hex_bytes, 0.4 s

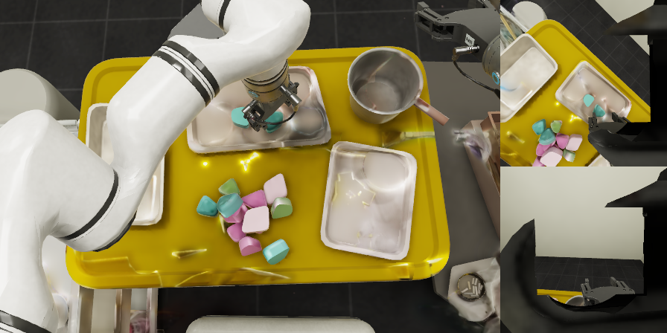R 230 520 356, -13 58 81, 99 2 15, 62. L -2 652 273, 6 99 13, 72 -13 68, 47. Camera 700, -6 96 27, 100 6 0

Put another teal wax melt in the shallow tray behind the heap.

8008008008008008000006F734A78B9963A87B73EC
